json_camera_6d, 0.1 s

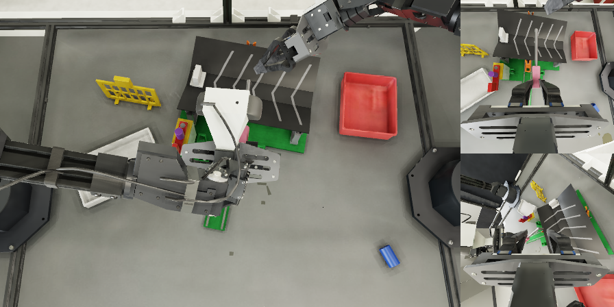R 63 -157 650, -76 32 57, 39 -47 79, 51. L 17 -10 665, 19 -29 94, 98 10 -16, 20. Camera 780, 0 -30 -95
{"right": {"position": [0.063, -0.157, 0.650], "rotation": [-0.521, -0.822, -0.230, 0.393, -0.470, 0.790], "gripper": 0.051}, "left": {"position": [0.017, -0.010, 0.665], "rotation": [0.048, -0.953, -0.300, 0.981, 0.102, -0.165], "gripper": 0.020}}

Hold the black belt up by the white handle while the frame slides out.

{"right": {"position": [0.043, -0.162, 0.664], "rotation": [-0.600, -0.754, -0.267, 0.393, -0.568, 0.723], "gripper": 0.052}, "left": {"position": [0.000, 0.024, 0.665], "rotation": [0.102, -0.974, -0.203, 0.983, 0.130, -0.128], "gripper": 0.000}}
